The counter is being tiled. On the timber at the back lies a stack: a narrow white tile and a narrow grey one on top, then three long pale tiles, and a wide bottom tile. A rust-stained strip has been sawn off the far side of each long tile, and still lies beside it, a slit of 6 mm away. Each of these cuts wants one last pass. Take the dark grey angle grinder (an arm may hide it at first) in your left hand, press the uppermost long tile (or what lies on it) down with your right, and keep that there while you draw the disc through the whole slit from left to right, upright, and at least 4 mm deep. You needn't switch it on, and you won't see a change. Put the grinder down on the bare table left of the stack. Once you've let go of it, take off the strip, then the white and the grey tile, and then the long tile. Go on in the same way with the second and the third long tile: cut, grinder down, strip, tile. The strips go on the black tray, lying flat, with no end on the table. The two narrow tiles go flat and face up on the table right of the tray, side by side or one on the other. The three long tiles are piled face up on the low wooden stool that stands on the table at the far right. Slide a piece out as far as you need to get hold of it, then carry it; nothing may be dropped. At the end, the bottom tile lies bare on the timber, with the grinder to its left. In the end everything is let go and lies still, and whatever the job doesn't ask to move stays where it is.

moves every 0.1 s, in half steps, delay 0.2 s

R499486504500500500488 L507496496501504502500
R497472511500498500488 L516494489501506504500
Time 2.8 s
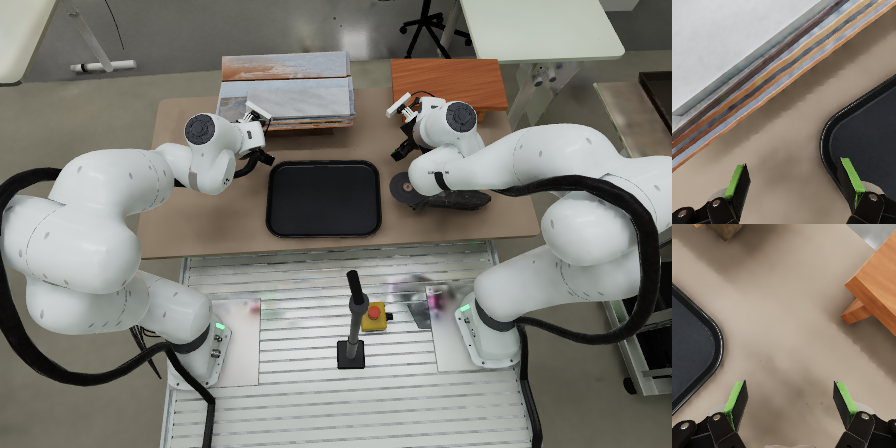C565 R547746434481587545572481567088e601629318 L436747427515589544587509451088e397630307

R497448518499498498460 L528488482502510508500
R496436522499498498465 L535484476505514509500
R495440520499498498466 L531484479505512509500
R496444522499496496460 L529484479505512509500
R494442524499494496460 L531484479503512512500
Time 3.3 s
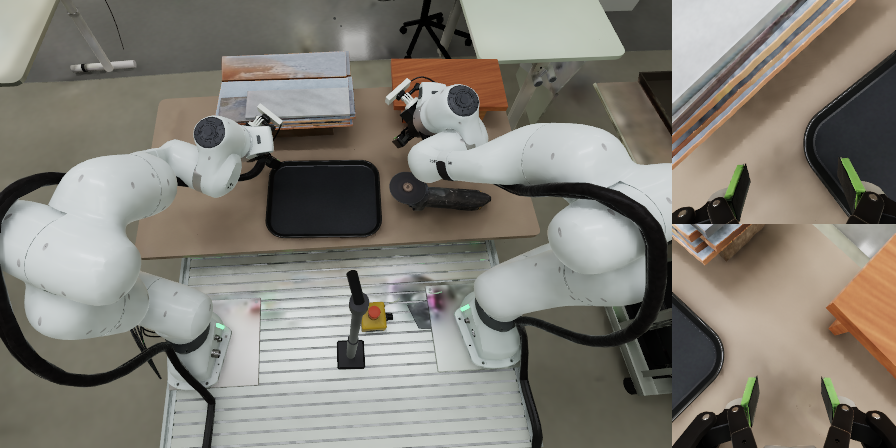C565 R546735438481587545571480568062e602629315 L442744424515588544581515443088e398630304

R493434527499494496463 L535482476503512510500
R494438531498490494461 L535482476505514511500
R491444534500488492470 L534482480505514511500
R490444538500488492479 L535486478505514509500
R491446540499484488488 L533484478503512510500
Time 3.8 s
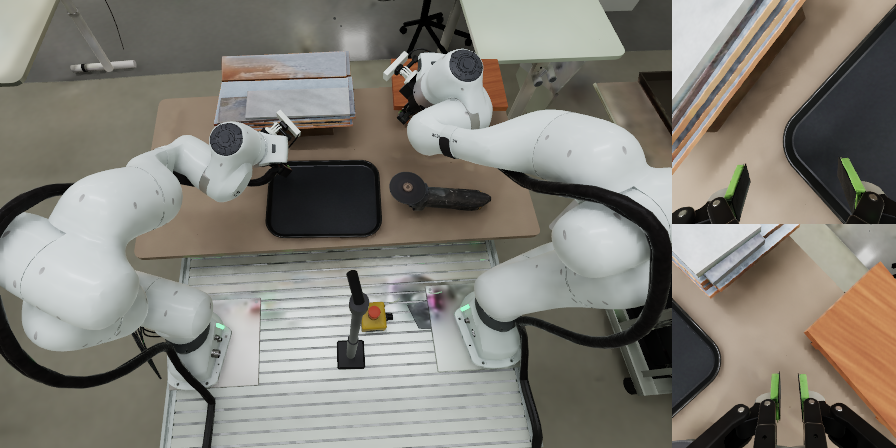C565 R544719445482588544565477572017e603629314 L452740418513588546571524434088e399630297

R491446542499482488500 L535484478503514512500
R490446544499484488500 L537482477503514512500
R490446544499482488500 L540484480505512509500
R489446543501482487500 L542490480505512509500
R493450540499484490500 L541492482504510507500
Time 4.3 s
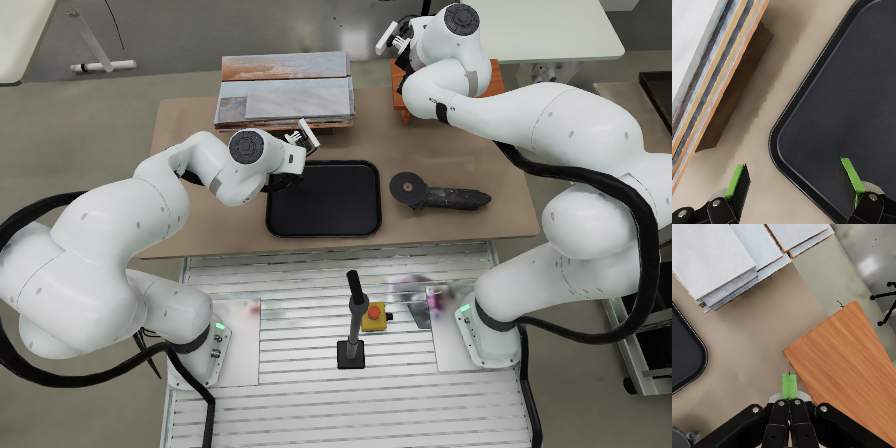C565 R541705455485590542551471581000e601629321 L462737412511587547559533426088e400631293

R494466529500488492500 L548492484504510507500
R496472522498492492500 L556494484503512510500
R497486511499496496500 L569498480503512510500
R499494504 L568498485503512510500
L567500485505512509500
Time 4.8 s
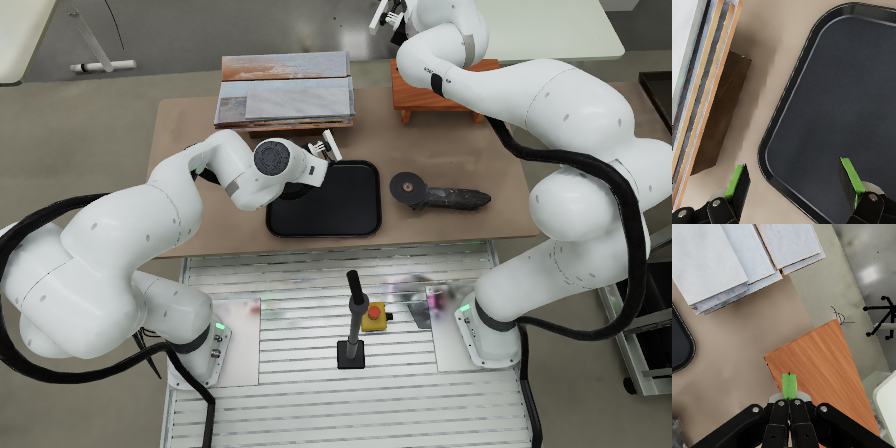C565 R540695463487591540540468586000e598630328 L475735406510587549547539421088e402631292

L567500485505512509500
L567498485505512509500
L567498485505510509500
L567498485505510509500
L568498483505512509500
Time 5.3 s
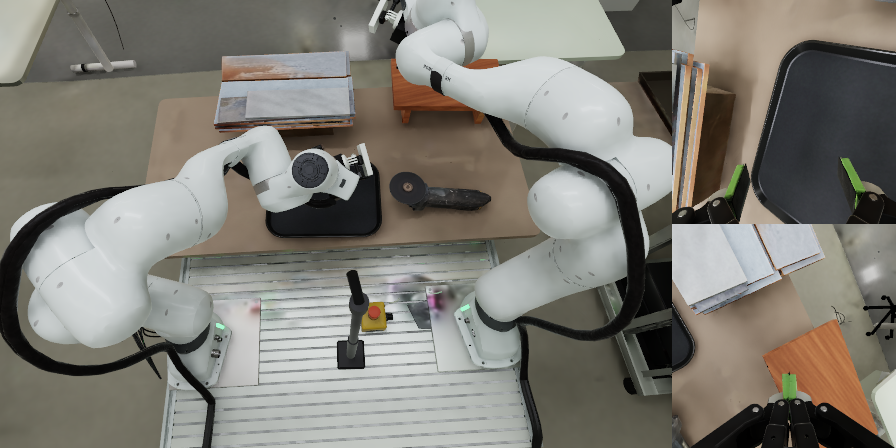C565 R540694463487591540539468586000e598630328 L491735401509586551535545418088e407631297

L566498483503512510500
L568498485503512510500
L568498485505512509500
L568498485504512507500
L568498485505512509500
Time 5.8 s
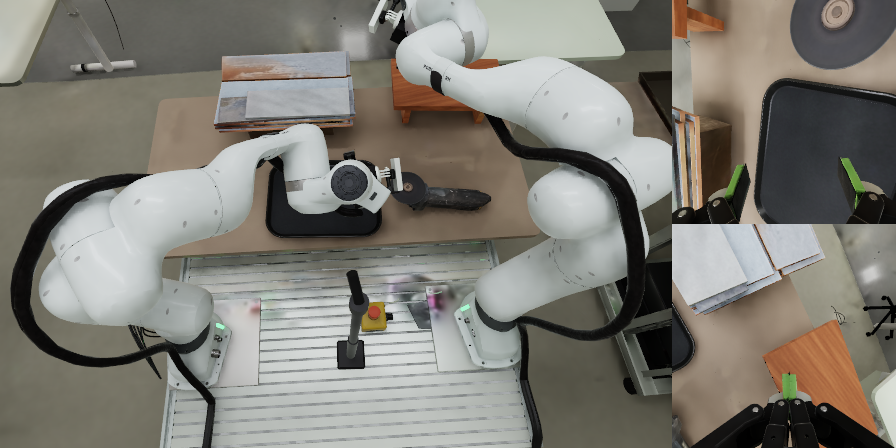C565 R540694463487591540539468586000e598630328 L510734396508585553519550416088e412632307

L568498485505512509500
L570498484505512509500
L568500483502512508500
L568498485503510510500
L568498485505512509500
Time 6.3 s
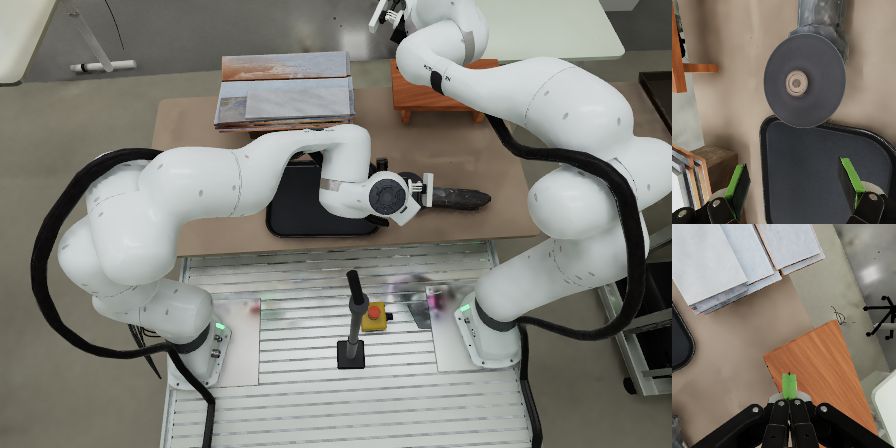C565 R540694463487591540539468586000e598630328 L528734390508584554505554416088e418635322

L571502488504510507500
L571506494503506503500
L569510501503504503500
L571514501503504503500
L567514502501504504500
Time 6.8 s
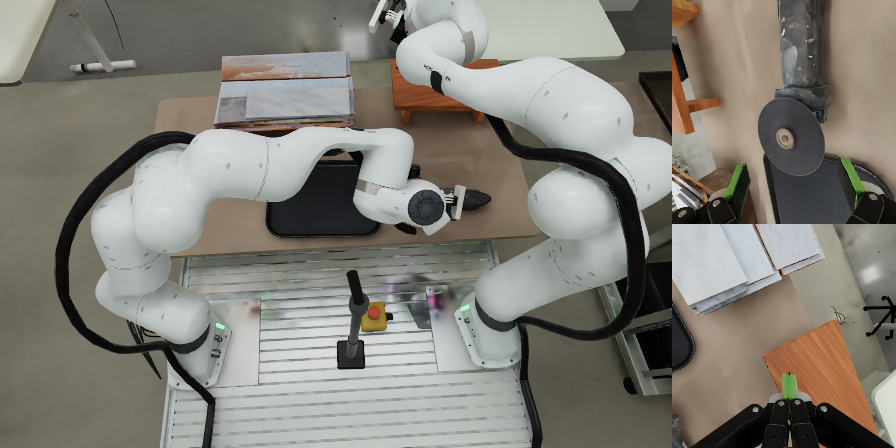C565 R540694463487591540539468586000e598630328 L546735387508583556494556417088e428643336

L561512503
L543508506
L535504505502502501500
L530504502
L530506502
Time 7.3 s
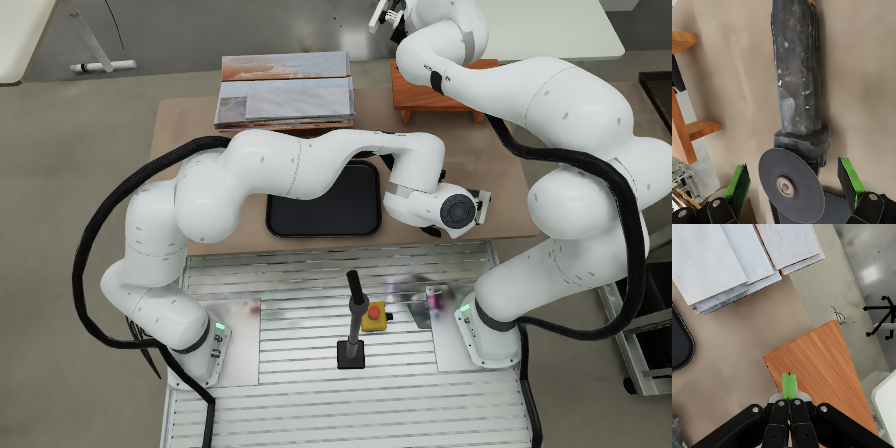C565 R540694463487591540539468586000e598630328 L559739387507583556491556418088e439653343

L524506504
L518502505
L516500504502502501500
L515502502
L515502502
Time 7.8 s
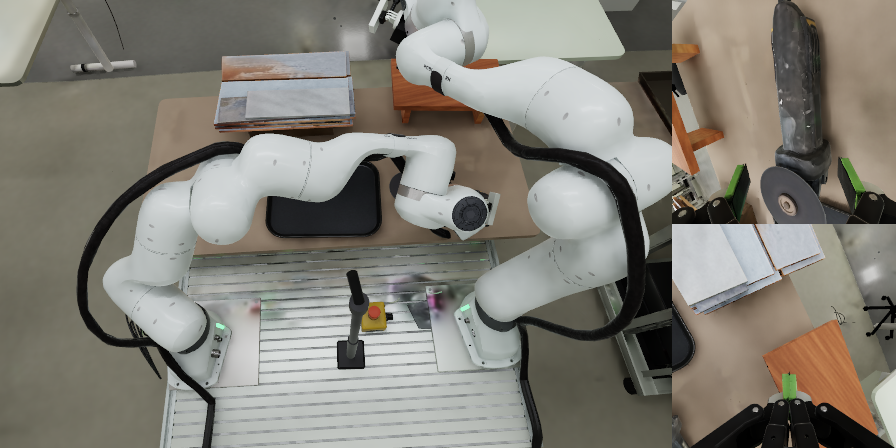C565 R540694463487591540539468586000e598630328 L566740387508582556489557418088e444658343

L511502503
L509500504
L507500502
L504500501
hold
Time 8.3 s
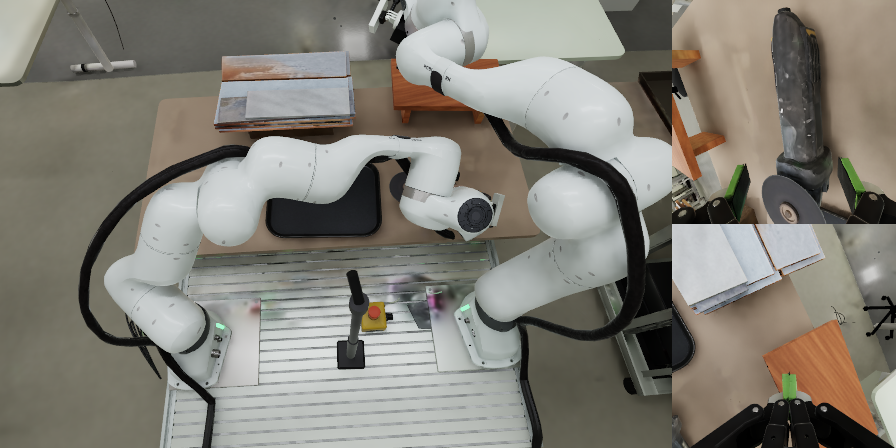C565 R540694463487591540539468586000e598630328 L569741387508582557489557419088e446660343

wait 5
L501508504
L502518506
L502544514
L504562520
L504560520
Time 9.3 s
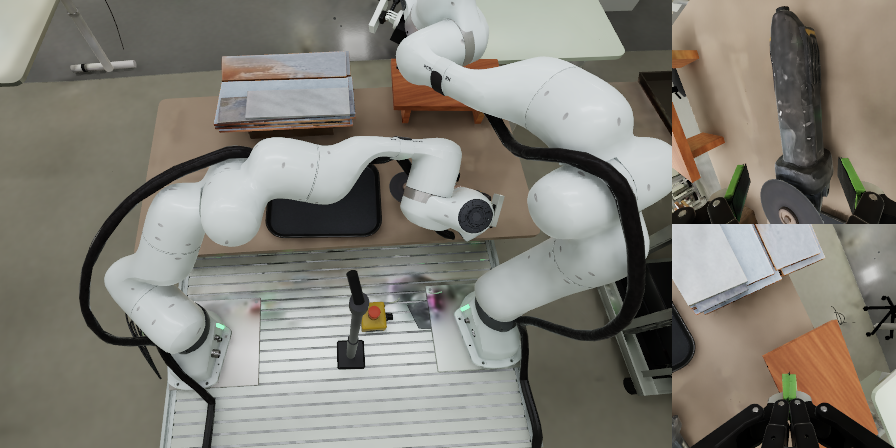C565 R540694463487591540539468586000e598630328 L569743387507582557488557419088e447661344

L505542517
L505528517
L504528520
L504534522
L504520515498500501460
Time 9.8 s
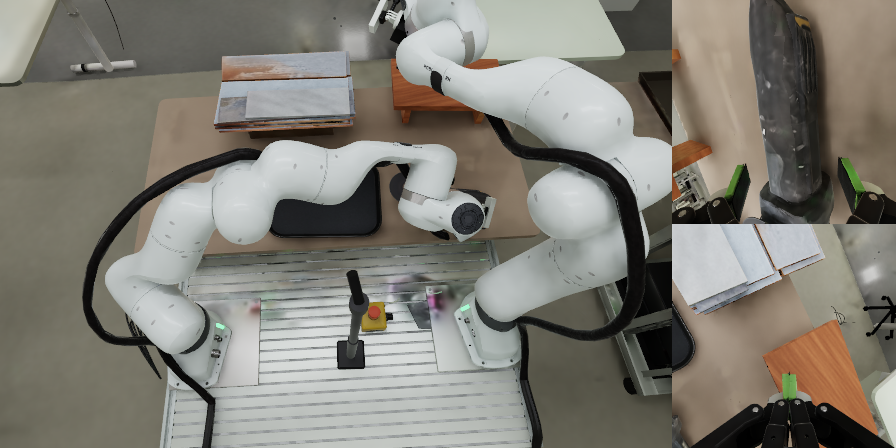C565 R540694463487591540539468586000e598630328 L569755392507582557488557419088e450667346

L504510507500500500460
L503502503500500500460
L499504502500500500460
L499502502500500500460
L501502502500500500460
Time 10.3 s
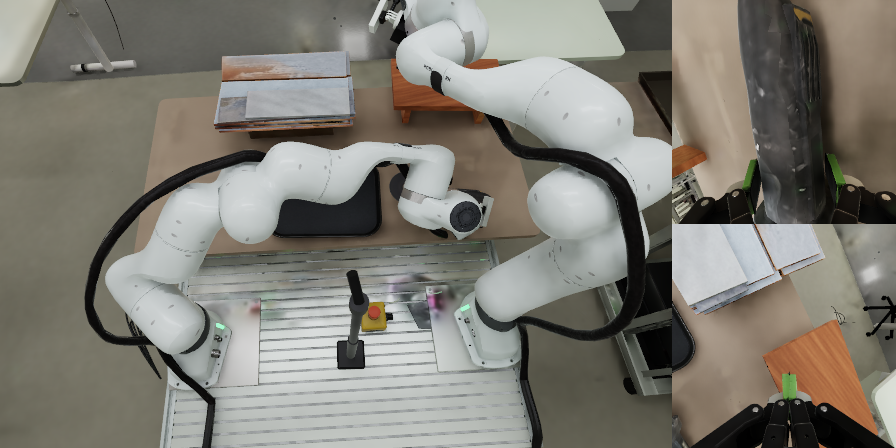C565 R540694463487591540539468586000e598630328 L570760396507582557488557419065e452670348

L501502502500500500460
L501502502500500500460
L499498502
L499494502
L495476505
L491458507
L472432510
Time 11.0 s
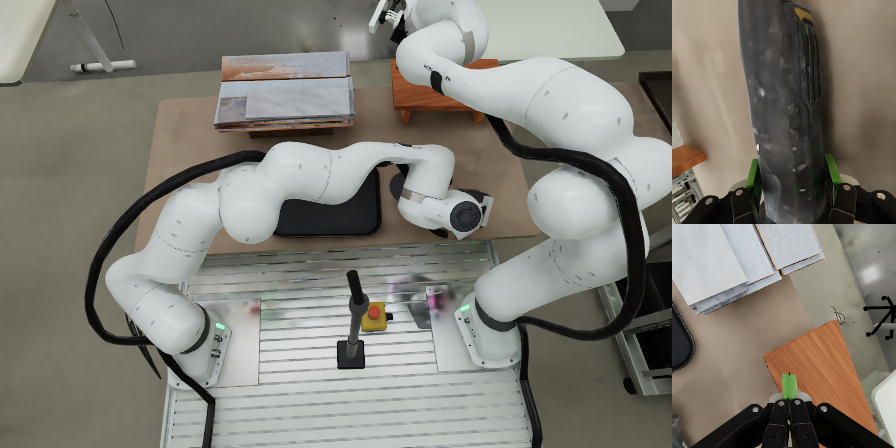C565 R540694463487591540539468586000e598630328 L570760396507582557488557419062e451669348

L460410511
L446410507
L443424506
L461452503
L482464503
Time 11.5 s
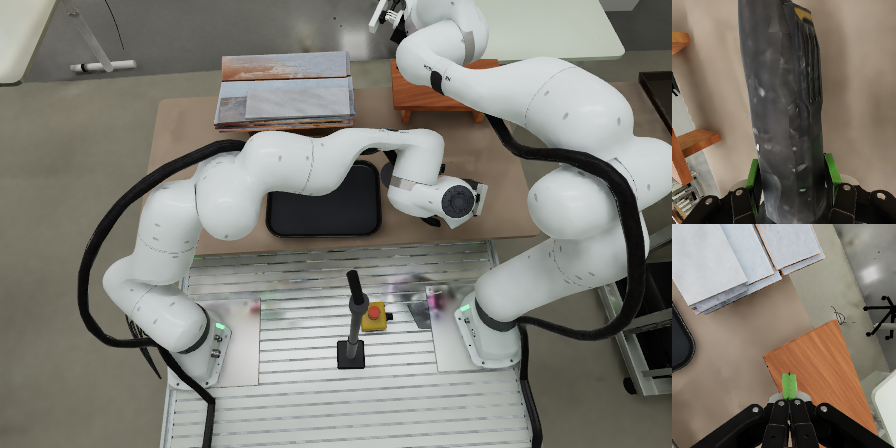C565 R540694463487591540539468586000e598630328 L561748398506582556488557418062e444660346

L500476500
L504480499
L502478501
L502478501
L502478501
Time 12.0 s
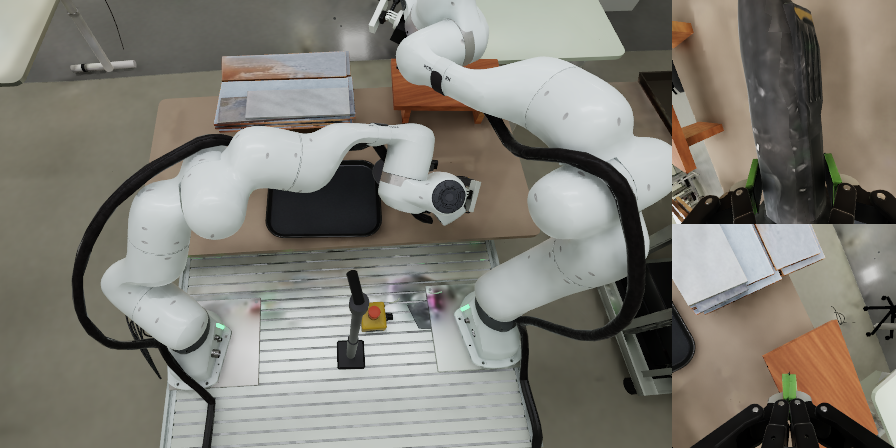C565 R540694463487591540539468586000e598630328 L557745398506583556488556418062e439655345

L502478501
L501482502
L499490502
hold
hold
hold
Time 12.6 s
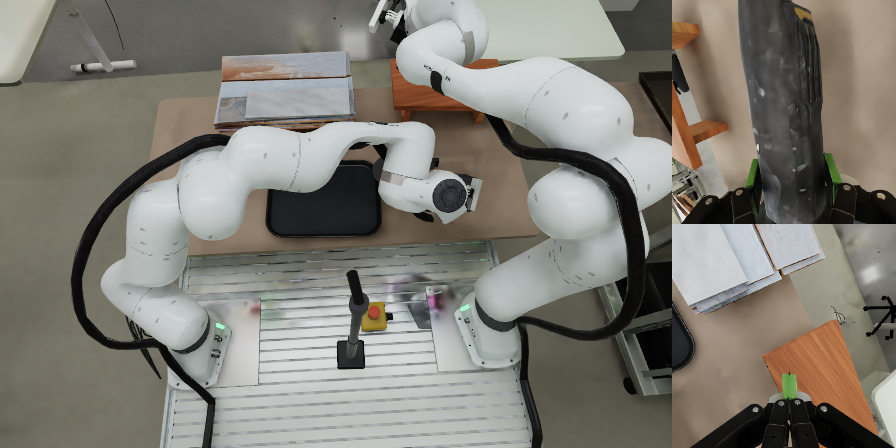C565 R540694463487591540539468586000e598630328 L557742398507582557488557419062e438654344

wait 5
L489500499498500501490
L481502499496502501490
L452502499495506504490
L433500498493508506490
L426500496491508507490
L430498495491508505490
L434502494490508503490
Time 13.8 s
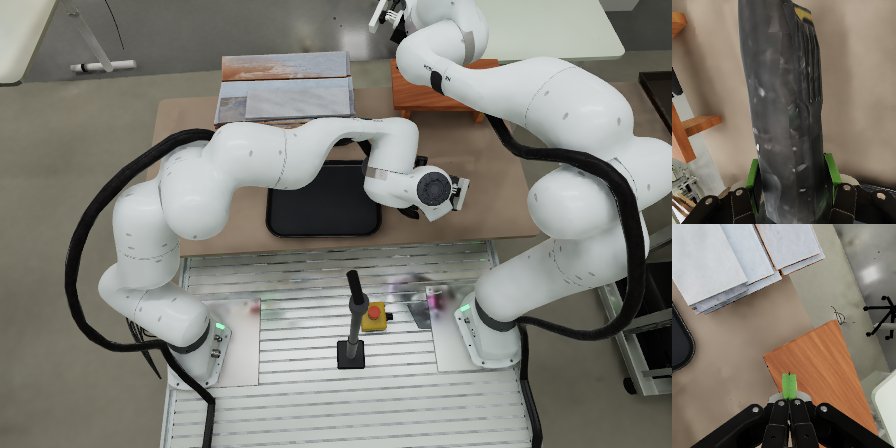C565 R540694463487591540539468586000e598630328 L547742398506585553483553417062e432649342

L426502496491508505490
L426500496491508505490
L430498495491508505490
L430498495491508505490
L429498497491506505490
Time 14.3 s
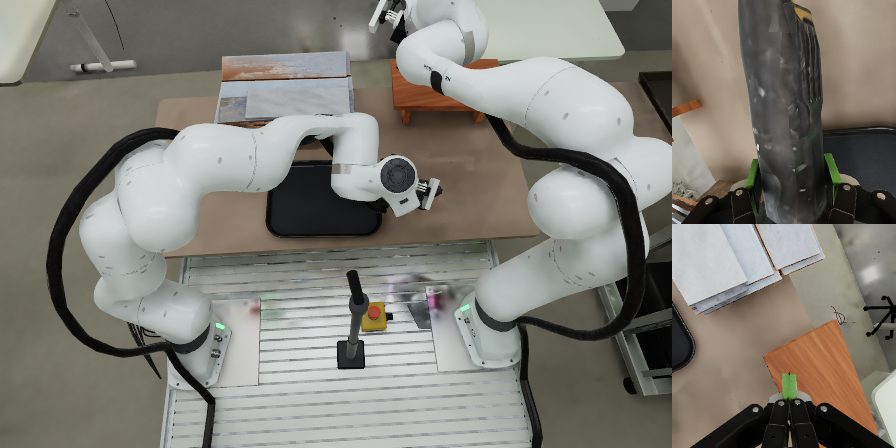C565 R540694463487591540539468586000e598630328 L529742398505589546474546415062e421639333

L431498499491506505490
L431498497491508505490
L431498497491508505490
L429496499490506503490
L430496501490506503490
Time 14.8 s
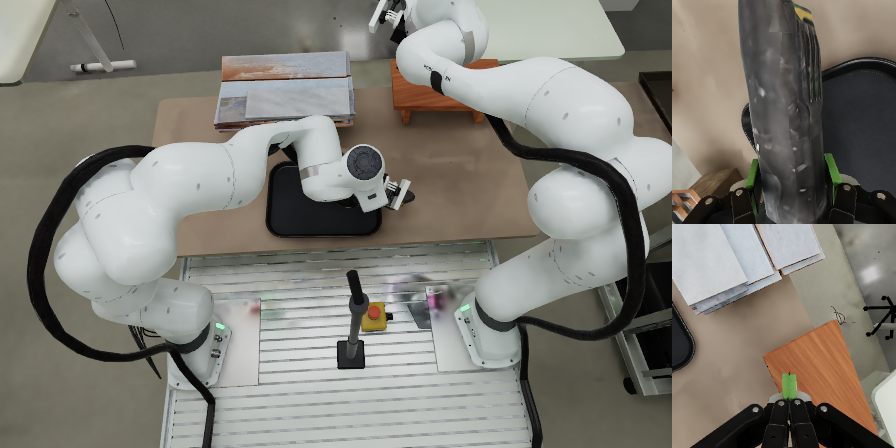C565 R540694463487591540539468586000e598630328 L510742397503592538464537414062e415633318

L434498500490508503490
L431498499491508505490
L431498499491506505490
L429496499493506504490
L429496499492508502490
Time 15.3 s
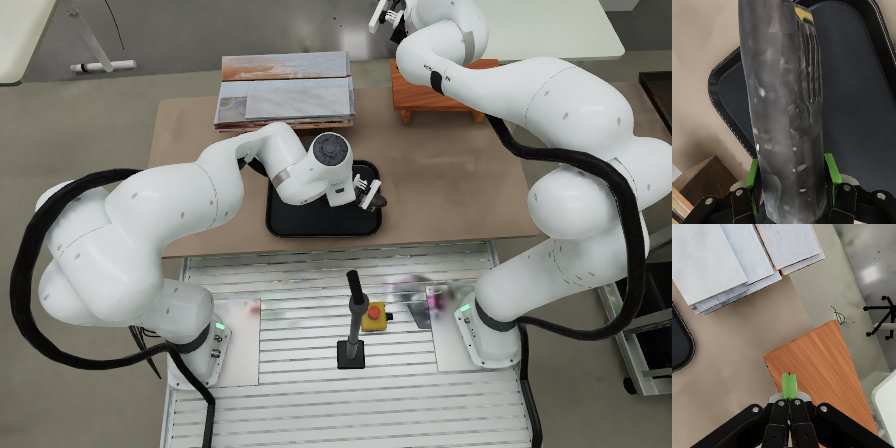C565 R540694463487591540539468586000e598630328 L494743396501595531457528415062e411631306

L431496497490506503490
L430496501491506505490
L431496505491508505490
L431498505491508505490
L429498506489506505490
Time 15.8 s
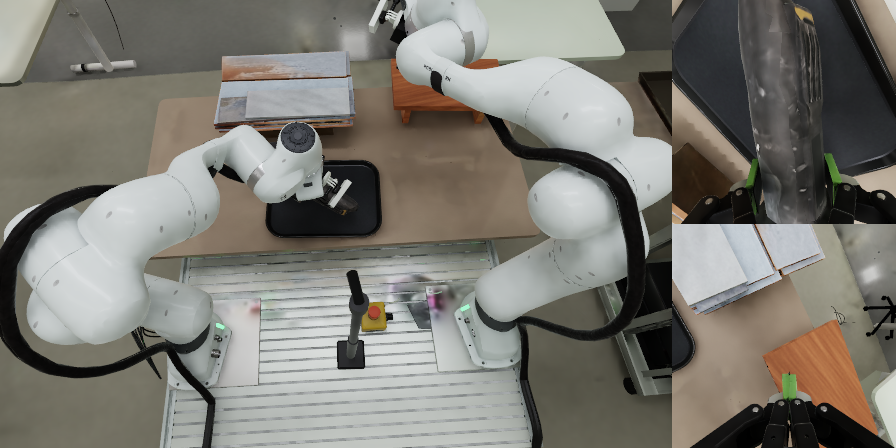C565 R540694463487591540539468586000e598630328 L473742396497597524448519417062e405631297

L429496506491506505490
L431496507491508505490
R494504500502496499500 L429498508491508505490
R485508500506492498500 L429498508489506505490
R481510499506492498500 L430496511491506505490
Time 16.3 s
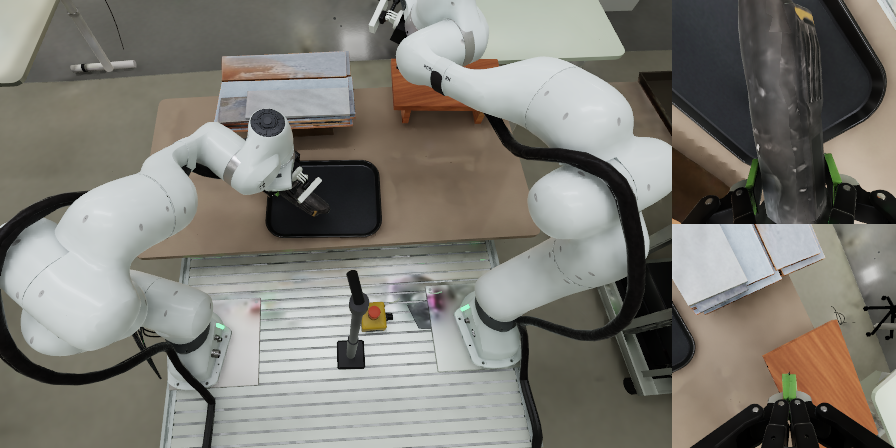C565 R539694463487591540539468586000e598630328 L455743397493599516440508420062e401631293

R468518497509484495500 L426496511491508507490
R453522497515474494500 L427498508491508507490
R441532496519470493500 L427498508491506507490
R441536498519470493500 L427498508491506507490
R439534499517470493500 L427498508491508507490
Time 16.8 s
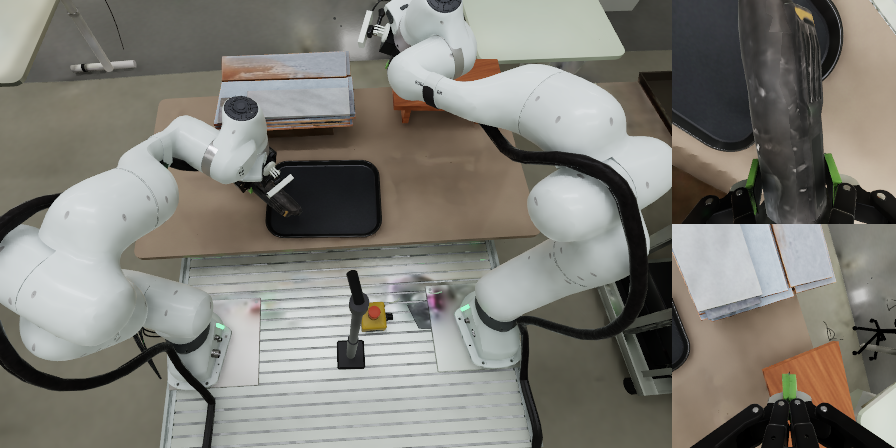C565 R530698462483587545523459588000e597630328 L436743399488599508434498425062e398631293

R437532497517468493500 L427498508490508507490
R437532499519468493500 L426498511491506507490
R437532499519470493500 L428498510491506507490
R439534497519470493500 L428498510490508507490
R438530495519468493500 L427498508490508507490
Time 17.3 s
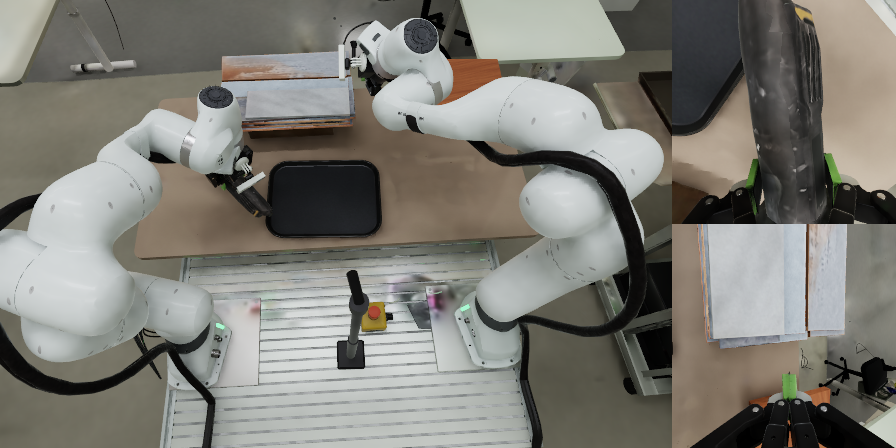C565 R514707461474581553494444582000e594631331 L418742401483598501429488431062e397631294

R440526492519468493500 L427498512490506507490
R439526490519468493500 L426498511491506507490
R448522492515472496500 L426498509490508507490
R459520495512478497500 L428498510490508507490
R463514496511480495500 L427498508490508509490
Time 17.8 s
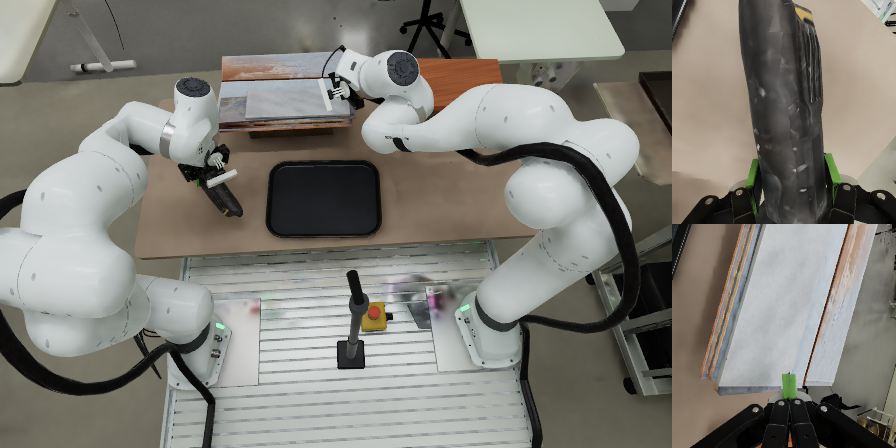C565 R499714459465574557469433568000e589633336 L401743403477597495425479438062e396630297

R476508496508488498500 L431504522488510510490
R492504500 L434506531484512511490
R503500503 L443508535484510511490
L454510544485512513490
L462512548483516513490
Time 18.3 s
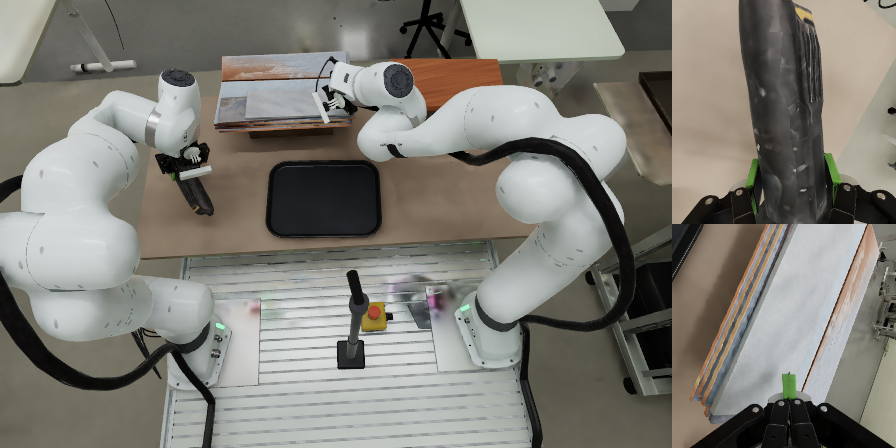C565 R492717458458571557459429557000e587634340 L382744408469594487420467450062e396630307

L460516557482516516490
L461518559482514516490
L472508533488508510490
L481512520491504507490
L481518514491506507490
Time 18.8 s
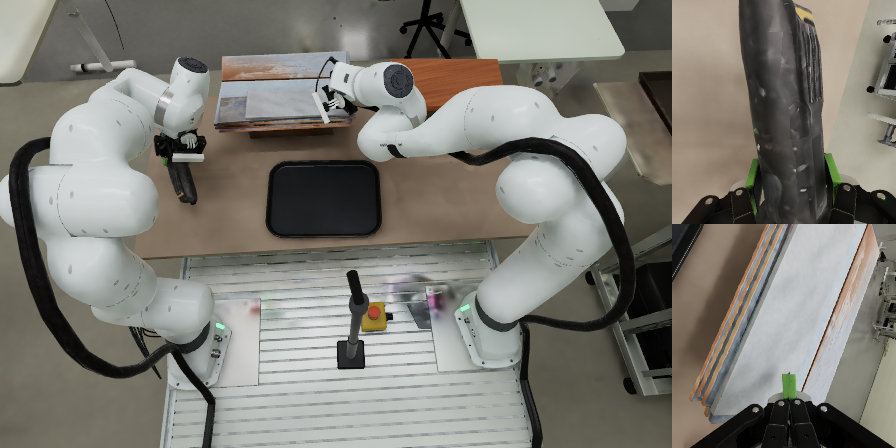C565 R492717458458571557459429557000e587634340 L373748421456588480419452467062e398633327

L480528518490506507490
L483524519493504506490
L485512515495502505490
L485506506495502505490
L487510506495502504490
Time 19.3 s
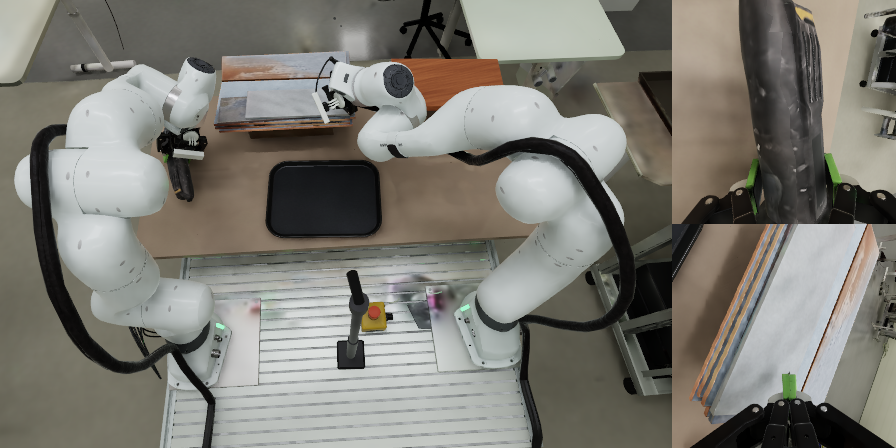C565 R492717458458570557459429557000e587634340 L370753426452585478419447474062e399636336

L487512506495502504490
L487508506495502505490
L490508503
L493508498
L496504495
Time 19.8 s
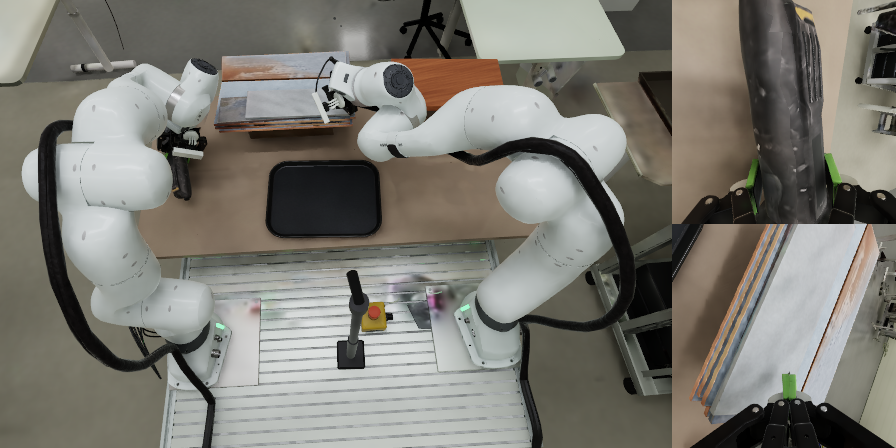C565 R492717458458571557459429557000e587634340 L368756428450583477419445477062e399638340

L495500495
L495500495
L495500495
L495500497
hold
hold
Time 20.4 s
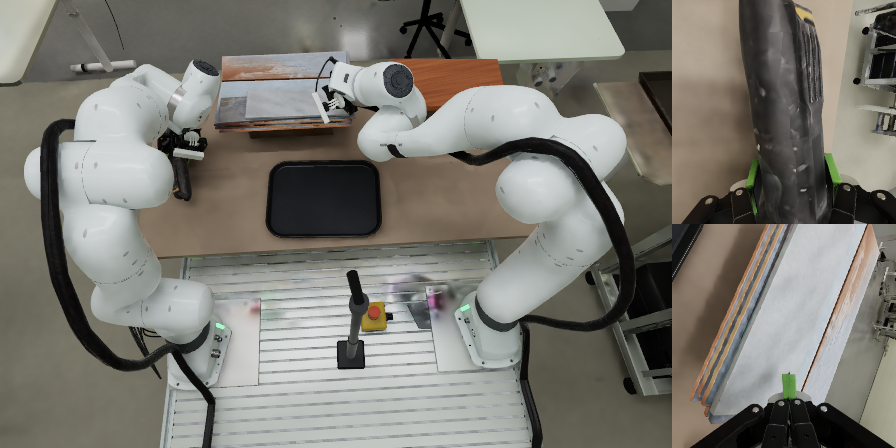C565 R492717458458571557459429557000e587634340 L368757428449583476420444478062e399638341

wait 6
L500502500
L500506500
L500514500
L500520500
L500520500
L500518500
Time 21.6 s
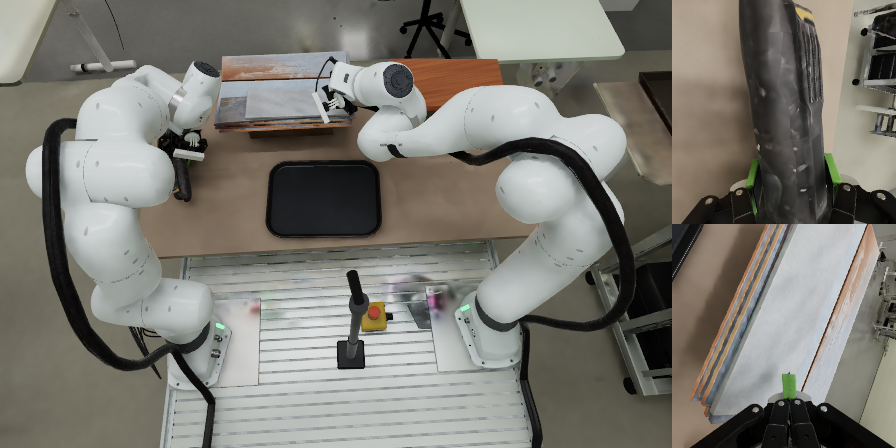C565 R492717458458571557459429557000e587634340 L368758427448582476421444478062e399639342

L501516502501500498526
L501516502501500498526
L501516502501500498526
L503516497499500498519
L503514495499500498511
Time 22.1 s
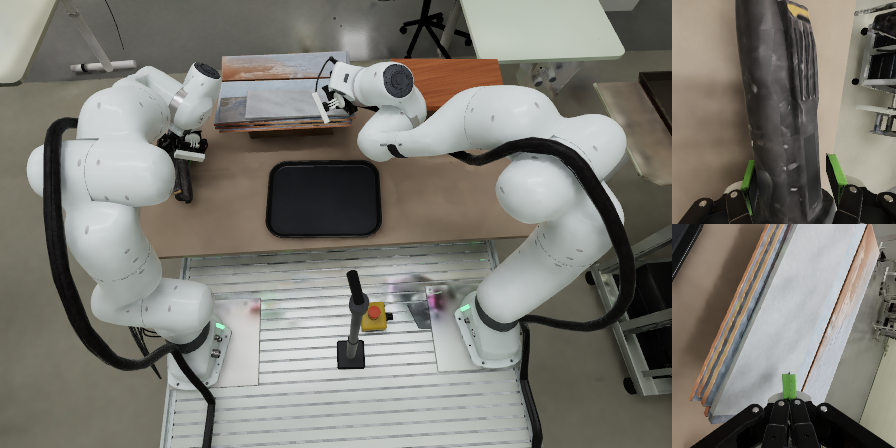C565 R492717458458571557459429557000e587634340 L367759428448582476421443477069e399639342

L503512497
L510496499
L515480502
L534446503504494501500
L547422503509488502500
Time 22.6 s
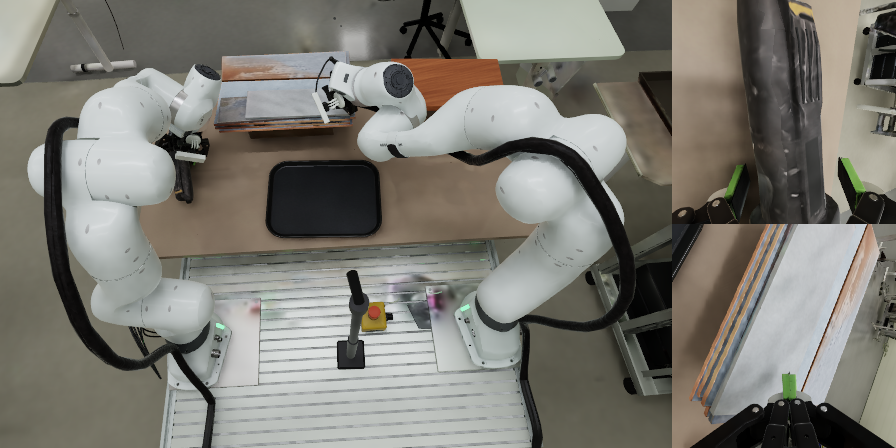C565 R492717458458571557459429557000e587634340 L368760428449583476420444477088e399639342

L543422498516480506500
L530440496523474508500
L510472493525472507500
L499484490525472507500
L492490488525472507500
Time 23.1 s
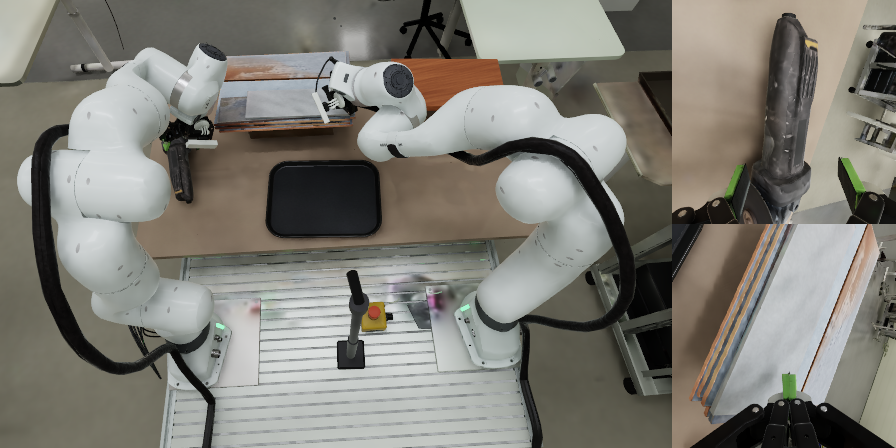C565 R492717458458571557459429557000e587634340 L377743429449584480428446456088e400635334

L494490487525472507500
L494488487525472507500
L495490489525472507500
L495490489527472507500
L495490489527472507500
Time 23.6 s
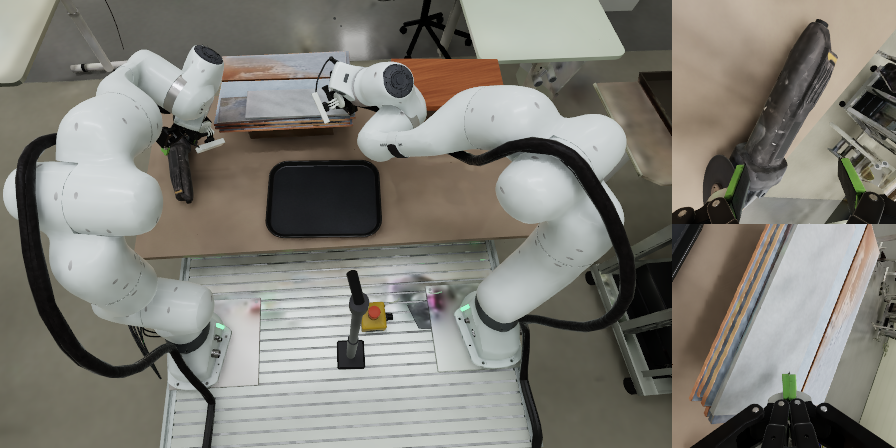C565 R492717458458571557459429557000e587634340 L376739426448584485448455427088e399633327

L495490489526472505500
L495492489524472506500
L496496493524472504500
L498498494526472503500
L499500496528472503500
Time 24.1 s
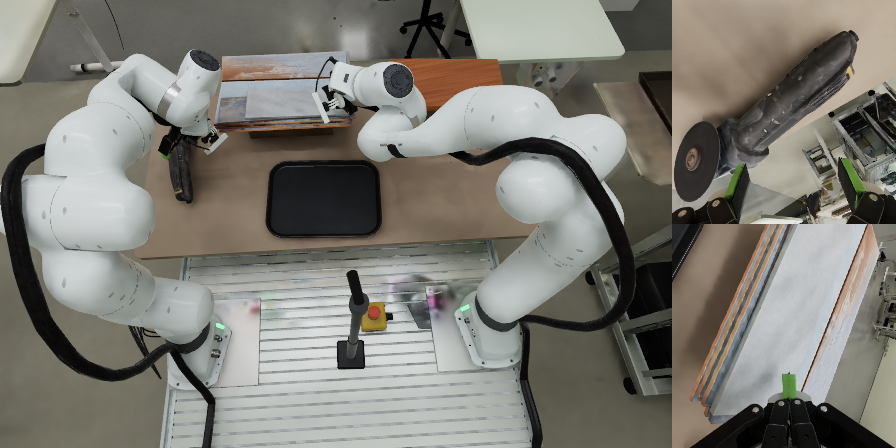C565 R492717458458571557459429557000e587634340 L375737424447584491470471409088e398631320

L500500494525472501500
L500502494525472501500
L499502496525472501500
L501504496527472501500
L501502496527472501500
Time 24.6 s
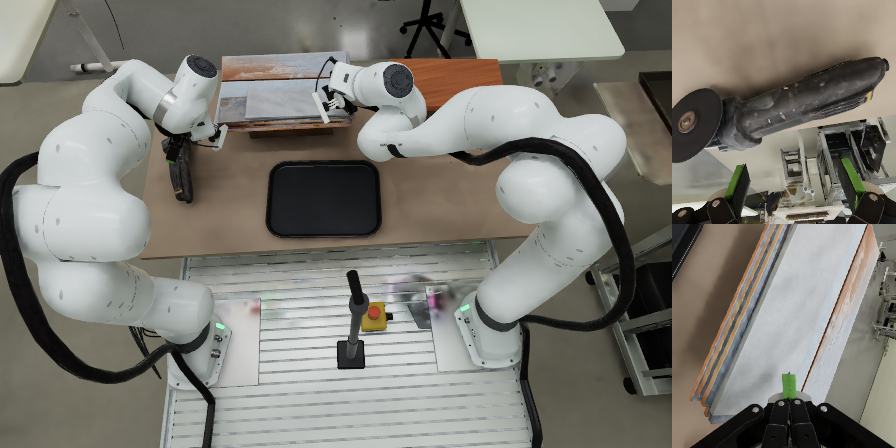C565 R492717458458571557459429557000e587634340 L375736423448585496498494400088e398630316

L499500496525472501500
L499502496525472501500
L501502496525470501500
L500502494527472501500
L501500496525472501500
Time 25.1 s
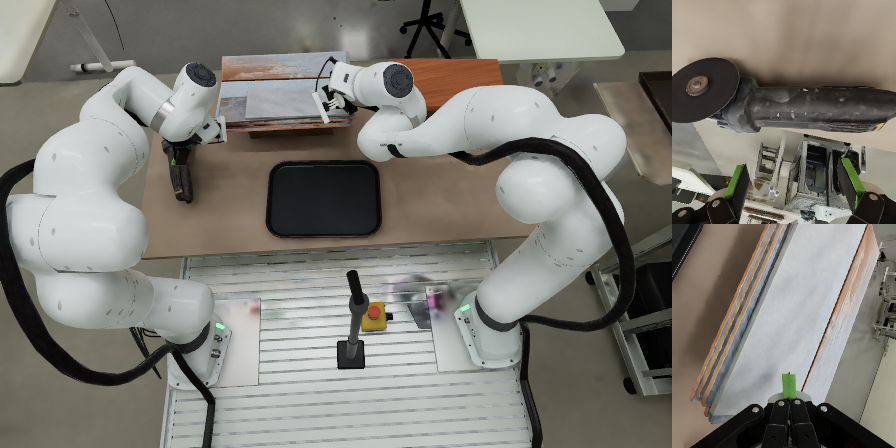C565 R492717458458571557459429557000e587634340 L375736422448585503527520406088e398630311

L499502496528472503500
L499504496525470501500
L501504496527472501500
L499504498527472499500
L502506499527472499500
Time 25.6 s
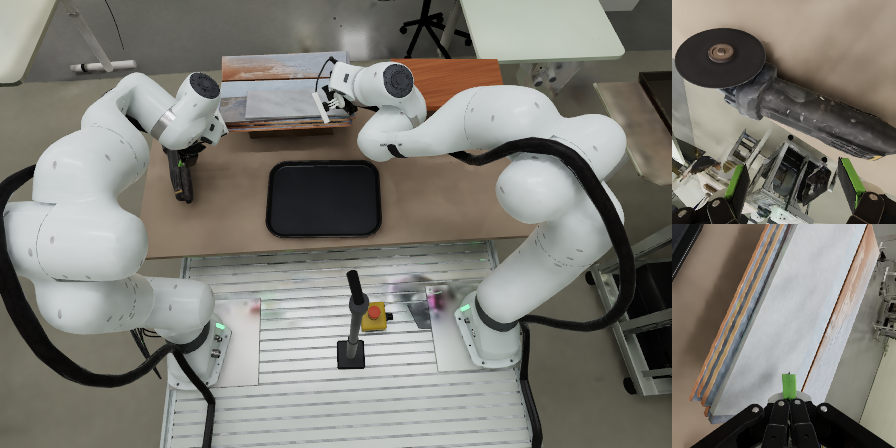C565 R492717458458571557459429557000e587634340 L375736422445583509551542425088e398630308

L504510499526472495500
L504510501526474495500
L502512499527474494500
L502512499527472494500
L504512501527472494500
